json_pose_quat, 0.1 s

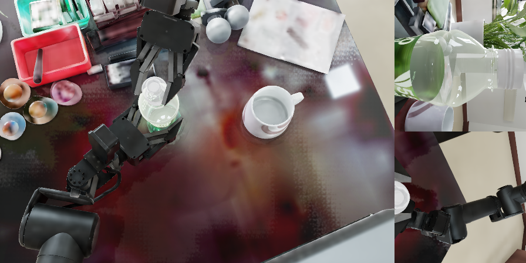R 376 41 241, -66 56 -50, 65 76 0, 40. L 386 28 82, 40 -90 -16, -91 -41 0, 62. Camera 160 47 874, 20 -7 -98, -35 -94 0
{"right": {"position": [0.376, 0.041, 0.241], "rotation": [0.469, -0.301, -0.812, -0.171], "gripper": 0.040}, "left": {"position": [0.386, 0.028, 0.082], "rotation": [0.352, 0.640, -0.415, 0.542], "gripper": 0.062}}

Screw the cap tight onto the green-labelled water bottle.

{"right": {"position": [0.376, 0.041, 0.239], "gripper": 0.029}, "left": {"position": [0.385, 0.028, 0.081], "rotation": [0.352, 0.641, -0.416, 0.540], "gripper": 0.022}}
